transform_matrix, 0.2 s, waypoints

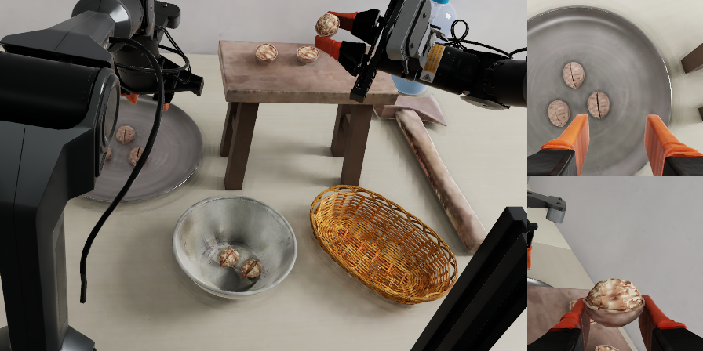R 425 -27 276, 49 87 -2, 78 -42 46, 36. L 420 215 151, 42 -13 -90, -29 -96 0, 40. Camera -263 201 704, 68 -18 -71, -11 -98 14
right matrix: -0.394 0.779 0.487 0.425 0.242 -0.424 0.873 -0.027 0.887 0.462 -0.021 0.276; gripper: 0.036
left matrix: 0.861 -0.293 0.415 0.420 -0.262 -0.956 -0.131 0.215 0.435 0.004 -0.900 0.151; gripper: 0.040

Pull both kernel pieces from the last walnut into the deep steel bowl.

right matrix: -0.394 0.780 0.487 0.425 0.243 -0.422 0.873 -0.027 0.887 0.462 -0.023 0.276; gripper: 0.029
left matrix: 0.786 -0.400 0.471 0.407 -0.334 -0.916 -0.221 0.190 0.520 0.016 -0.854 0.218
